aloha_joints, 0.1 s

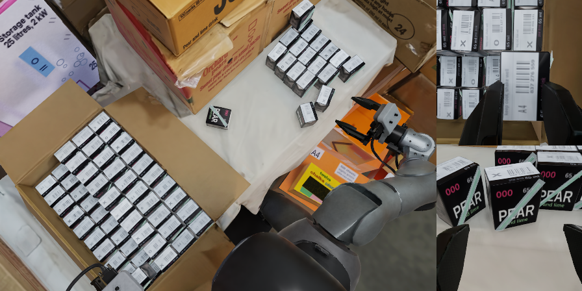R joints 25 -48 27 53 112 -62 77, 60 -401 60, 96 3 -29, 3 -100 -1, 65. L joints -88 109 -71 -23 -45 13 -78, 194 182 184, -6 -48 -87, -99 12 0, 23. Camera 155 -19 854, 12 -15 -98, -78 -63 0
[-1.532, 1.905, -1.246, -0.398, -0.777, 0.232, -1.359, 0.29, 0.440, -0.834, 0.470, 0.916, 1.952, -1.076, 1.341, 0.80]

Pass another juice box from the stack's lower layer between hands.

[-1.515, 1.905, -1.260, -0.400, -0.771, 0.210, -1.340, 0.22, 0.427, -0.833, 0.483, 0.924, 1.944, -1.079, 1.324, 0.82]
